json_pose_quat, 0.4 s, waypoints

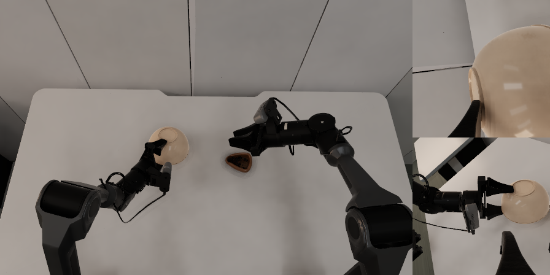R 380 -85 278, 15 88 -45, 77 -39 -50, 33. L 418 128 92, 76 -45 -47, -45 15 -88, 77. Camera 24 14 1043, 42 -3 -91, -2 -100 2
{"right": {"position": [0.380, -0.085, 0.278], "rotation": [0.440, -0.785, -0.331, -0.283], "gripper": 0.033}, "left": {"position": [0.418, 0.128, 0.092], "rotation": [0.232, -0.462, 0.722, -0.461], "gripper": 0.077}}

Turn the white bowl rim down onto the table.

{"right": {"rotation": [0.439, -0.786, -0.330, -0.284]}, "left": {"position": [0.416, 0.136, 0.067], "rotation": [0.248, -0.444, 0.746, -0.431], "gripper": 0.036}}
